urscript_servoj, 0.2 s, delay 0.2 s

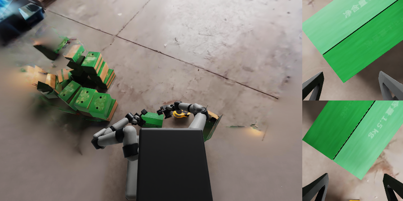R joints -68 26 -102 -71 19 -5 -39, 398 -65 154, -12 34 -93, 90 43 5, 76. L joints -8 63 -38 -132 41 57 1, 338 141 154, 25 -30 -92, -71 -70 4, 76. Camera -157 31 1484, 47 2 -88, 2 -100 -1
servoj([-1.1913, 0.4544, -1.7795, -1.2420, 0.3377, -0.0867, -0.6793]) # right
rq_move(40) # right
servoj([-0.1325, 1.0935, -0.6685, -2.3049, 0.7221, 0.9916, 0.0187]) # left
rq_move(39) # left

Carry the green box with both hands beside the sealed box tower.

servoj([-1.1453, 0.4565, -1.7268, -1.1738, 0.3734, -0.1572, -0.7568]) # right
rq_move(5) # right
servoj([-0.0302, 1.1171, -0.6215, -2.3530, 0.8009, 0.9196, 0.2008]) # left
rq_move(6) # left
